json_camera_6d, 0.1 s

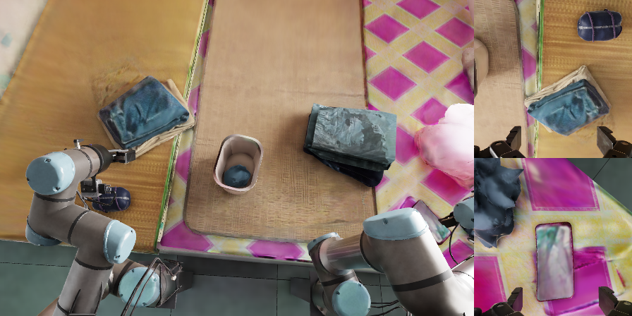R 772 205 1111, 0 34 94, -81 55 -19, 87. L -351 -19 882, 2 -17 99, -100 -3 1, 87. Camera 1253, 0 -34 -94
{"right": {"position": [0.772, 0.205, 1.111], "rotation": [0.581, 0.765, -0.279, -0.814, 0.548, -0.195], "gripper": 0.087}, "left": {"position": [-0.351, -0.019, 0.882], "rotation": [-0.027, 0.986, 0.165, -0.999, -0.030, 0.014], "gripper": 0.087}}

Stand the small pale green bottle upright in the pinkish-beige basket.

{"right": {"position": [0.772, 0.205, 1.111], "rotation": [0.581, 0.765, -0.279, -0.814, 0.547, -0.195], "gripper": 0.088}, "left": {"position": [-0.380, -0.045, 0.915], "rotation": [0.168, 0.975, 0.143, -0.983, 0.177, -0.049], "gripper": 0.088}}
